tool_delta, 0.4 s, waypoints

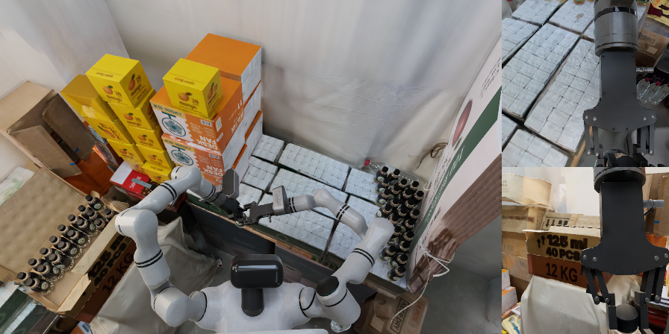R -58 1100 476, -92 39 -2, -2 0 100, 41. L -66 1068 475, 47 88 1, 2 0 -100, 25. Camera 1303, -2 84 54, 100 2 0

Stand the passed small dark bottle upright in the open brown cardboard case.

R500500500500500500519 L499499500500500500476
